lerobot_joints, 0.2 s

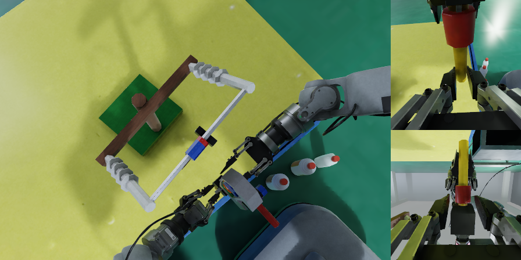R joints 23 38 -93 94 -108 -27 37, 423 14 202, 1 98 -20, -100 1 0, 42. L joints 11 -34 46 -92 -45 -1 51, 421 47 132, 0 -86 -50, -100 0 0, 16. Camera 463 91 957, 14 -13 -98, -67 -74 0
{"right_j1.pos": 22.7, "right_j2.pos": 37.7, "right_j3.pos": -92.7, "right_j4.pos": 94.1, "right_j5.pos": -107.9, "right_j6.pos": -26.7, "right_j7.pos": 36.9, "right_grip.pos": 42, "left_j1.pos": 10.9, "left_j2.pos": -33.6, "left_j3.pos": 45.6, "left_j4.pos": -91.6, "left_j5.pos": -44.8, "left_j6.pos": -1.2, "left_j7.pos": 51.2, "left_grip.pos": 16}

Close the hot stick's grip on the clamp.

{"right_j1.pos": 20.3, "right_j2.pos": 37.7, "right_j3.pos": -89.5, "right_j4.pos": 94.3, "right_j5.pos": -109.3, "right_j6.pos": -25.1, "right_j7.pos": 36.7, "right_grip.pos": 40, "left_j1.pos": 10.9, "left_j2.pos": -33.6, "left_j3.pos": 45.6, "left_j4.pos": -91.6, "left_j5.pos": -44.8, "left_j6.pos": -1.2, "left_j7.pos": 51.2, "left_grip.pos": 0}
